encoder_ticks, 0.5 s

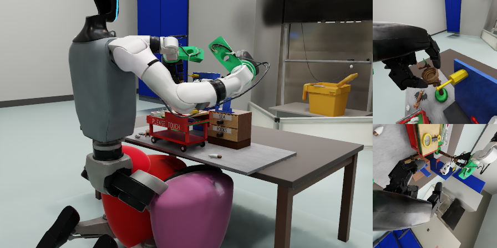R joints -21 -43 -6 18 21 -21 33, 323 -176 290, 12 90 -41, 68 22 70, 59, tips -1 51 135, -3 119 128, -42 41 60. L joints -90 23 -78 49 -41 82 15, 426 151 230, 11 1 -99, -84 -54 -10, 45, tips 2 -59 131, -2 -114 128, -42 -40 59. Camera -521 -933 352, 66 72 -20, 74 -67 0
1804,1560,1977,2254,2281,1805,2422,59,-1,51,135,-3,119,128,-42,41,60,1025,2307,1164,2604,1582,2977,2222,45,2,-59,131,-2,-114,128,-42,-40,59

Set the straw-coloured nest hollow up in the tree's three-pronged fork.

1804,1560,1977,2254,2281,1805,2422,65,-1,51,135,-3,118,128,-42,41,60,1031,2309,1172,2597,1575,2974,2223,0,2,-59,131,-2,-114,128,-42,-40,59
